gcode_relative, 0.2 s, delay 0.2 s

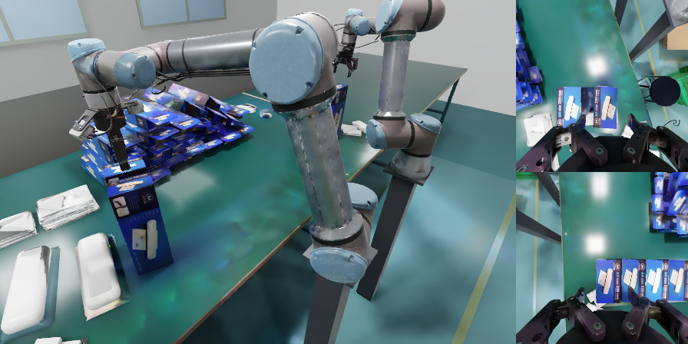R 540 -649 426, 6 -1 -100, 100 -5 6, 87. L 555 626 436, -1 0 -100, -95 33 0, 87. Camera -199 900 874, 55 -63 -56, -75 -66 0

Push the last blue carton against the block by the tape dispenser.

T1 G91 G1 X-0.4 Y0.5 Z-0.1 A0.0 B0.0 C0.0 S87.6
T2 G91 G1 X0.0 Y0.0 Z0.0 A0.0 B0.0 C0.0 S87.2
